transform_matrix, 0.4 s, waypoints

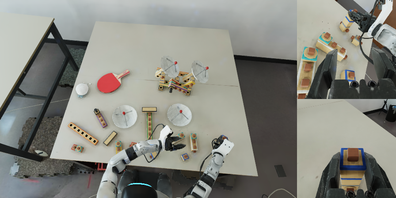R 353 -437 88, 85 -46 -26, -48 -88 -1, 31. L 302 -185 143, 23 -95 -22, -77 -32 56, 51. Camera 65 -12 1050, 47 2 -88, 6 -100 1
right matrix: 0.220 -0.483 0.848 0.353 -0.131 -0.876 -0.465 -0.437 0.967 -0.009 -0.256 0.088; gripper: 0.031
left matrix: 0.597 -0.768 0.233 0.302 -0.043 -0.321 -0.946 -0.185 0.801 0.555 -0.224 0.143; gripper: 0.051

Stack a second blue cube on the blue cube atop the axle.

right matrix: 0.248 -0.484 0.839 0.350 -0.150 -0.875 -0.460 -0.435 0.957 -0.012 -0.290 0.078; gripper: 0.052
left matrix: 0.598 -0.767 0.233 0.302 -0.044 -0.321 -0.946 -0.185 0.801 0.555 -0.225 0.142
